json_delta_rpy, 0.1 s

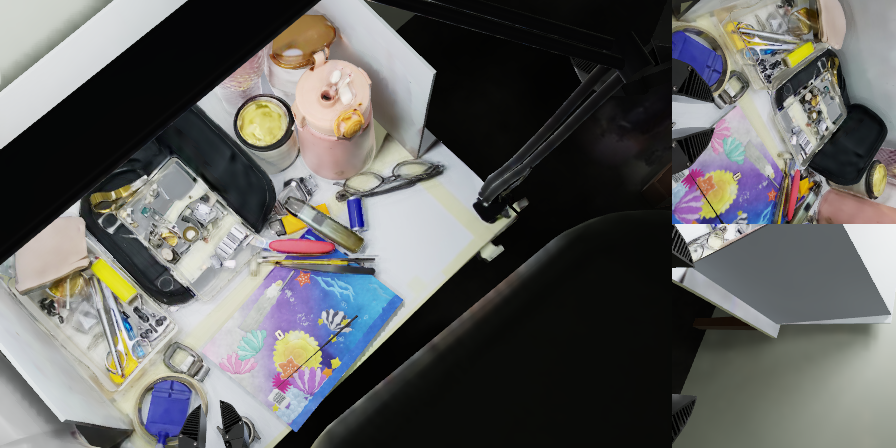R 270 -438 241, 76 32 -57, 39 -92 2, 94. L 237 129 89, 65 -39 -66, -51 -86 1, 20. Camera 144 26 1007, 17 -16 -97, -68 -74 0

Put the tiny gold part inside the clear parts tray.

{"left": {"position": {"x": 2.1, "y": -10.5, "z": -4.7}, "rotation": {"roll": 1.7, "pitch": 3.5, "yaw": 2.0}, "grip": 0.21}}
